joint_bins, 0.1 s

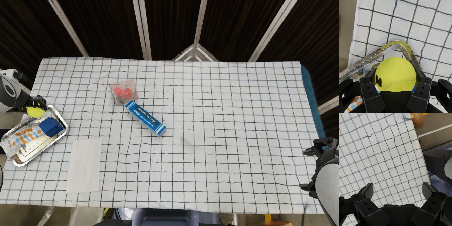R joints -12 -42 -10 -153 -7 111 46, 301 -382 307, 0 0 -100, -95 31 0, 85. L joints 18 28 14 -112 -10 139 -23, 528 568 89, 0 0 -100, 26 -97 0, 61. Camera 237 -11 849, 37 1 -93, 4 -100 0

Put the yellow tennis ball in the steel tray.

128 128 128 128 128 128 128 255 128 128 128 128 128 128 128 63
